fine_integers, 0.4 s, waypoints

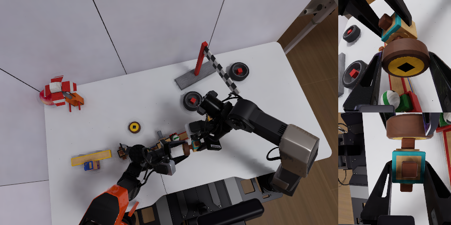R 221 -30 142, -25 53 -81, 94 -7 -33, 31. L 220 16 130, 5 -98 -21, -86 6 -50, 51. Camera 177 86 823, 27 -7 -96, -26 -97 0
22099,-3013,14186,-19343,-16348,-2087,3122,21999,1583,12955,10713,-17684,14787,5142

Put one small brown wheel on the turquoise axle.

22191,-2655,14295,-19171,-16410,-2371,0,22144,2269,13536,10612,-17726,14763,3512
